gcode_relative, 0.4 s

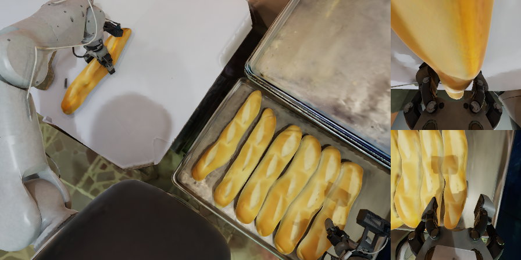R 362 -418 100, 57 3 -82, 5 -100 0, 93. L 401 532 12, -17 1 -99, 1 -100 -1, 77. Camera 208 -10 890, 20 13 -97, 56 -83 0

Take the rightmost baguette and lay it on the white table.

T1 G91 G1 X0.0 Y1.0 Z-0.5 A0.0 B0.0 C0.1 S93.0
T2 G91 G1 X0.3 Y-0.2 Z-0.2 A0.0 B0.0 C0.1 S71.6
